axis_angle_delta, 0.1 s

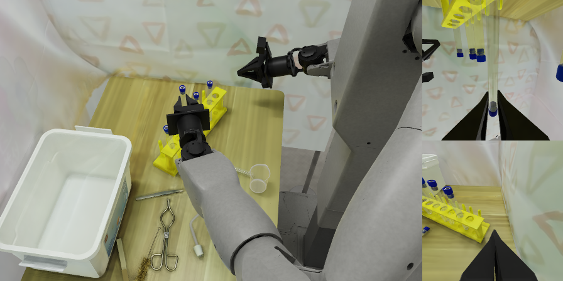R 354 -247 134, 93 -3 -36, -2 -100 4, 0. L 487 -33 223, 31 -94 -11, 95 31 0, 14. Camera 318 697 1002, 8 -61 -79, -99 -13 0

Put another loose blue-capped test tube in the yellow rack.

right position: 0.0 0.0 0.0
left position: 0.0 0.0 -0.8; rotation: 0.59 -0.64 -0.49 0.5; gripper: 0.0
